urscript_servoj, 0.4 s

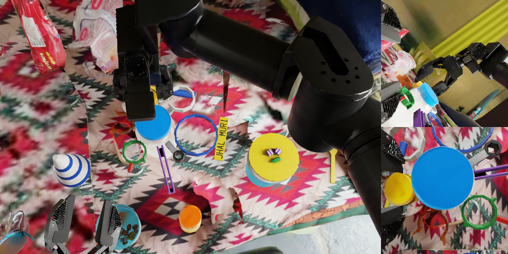R joints -80 -3 86 -45 22 -40 76, 517 28 141, 1 3 -100, 12 99 3, 51. L joints 9 71 -61 -120 -12 -12 63, 301 172 195, 92 -37 12, -23 -76 -60, 61. Camera 158 6 865, 34 -8 -94, -23 -97 0
servoj([-1.4007, -0.0606, 1.5007, -0.7875, 0.3769, -0.6951, 1.3191]) # right
rq_move(96) # right
servoj([0.1563, 1.2366, -1.0630, -2.0943, -0.2177, -0.2135, 1.0920]) # left
rq_move(66) # left

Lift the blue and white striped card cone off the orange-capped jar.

servoj([-1.4004, -0.0519, 1.5024, -0.7680, 0.3741, -0.7050, 1.3213]) # right
rq_move(57) # right
rq_move(63) # left
